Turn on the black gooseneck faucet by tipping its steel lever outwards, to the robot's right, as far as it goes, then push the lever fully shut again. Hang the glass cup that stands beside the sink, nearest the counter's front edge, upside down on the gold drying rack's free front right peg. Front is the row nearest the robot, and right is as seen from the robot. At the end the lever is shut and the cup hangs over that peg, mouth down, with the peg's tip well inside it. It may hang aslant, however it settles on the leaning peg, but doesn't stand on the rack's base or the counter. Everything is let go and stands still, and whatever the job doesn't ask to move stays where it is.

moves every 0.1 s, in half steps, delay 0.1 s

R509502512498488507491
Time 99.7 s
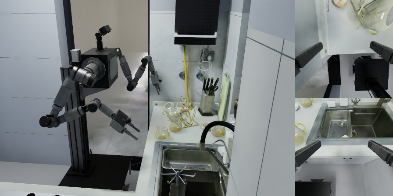C520 R486686598577564493490501401092e363663594 L527683792529595495487498401093e469667807

R518502521496474512491
R530502536494456519476
R539504549493442526478
R546500551488438526468
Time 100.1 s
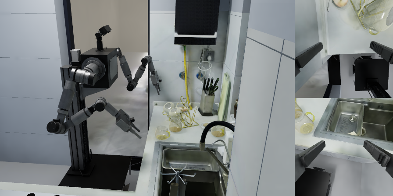C520 R491688607564576514522500402067e386667581 L527683792530595495487498401093e469667807

R546500551486436526476
R547500553484436525485
R548500555482436521494
R548502555480436520500
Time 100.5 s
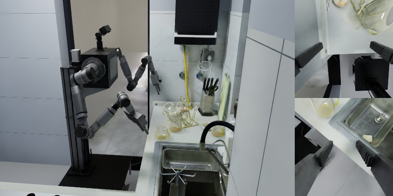C520 R498690618539588528562498421044e421667573 L527683792529595495487499401093e469667807

R548504555475438520500
R546504556473438514500
R547504557473436512500
R547506557469436509500
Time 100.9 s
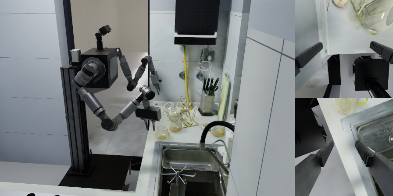C520 R508693632508597521594499467043e455657584 L527683792529595495487499401093e469667807

R548506555469436503500
R549508557470436500500
R549508559472436500500
R549508559477434496500e542468587
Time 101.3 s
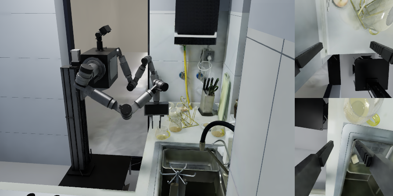C520 R517696644500600500598500518043e472647599 L527683792529595495487499401093e469667807

R550510560480432492500e525478587
R547512559484436491500
R545510558486438492500
R534506541491456493500
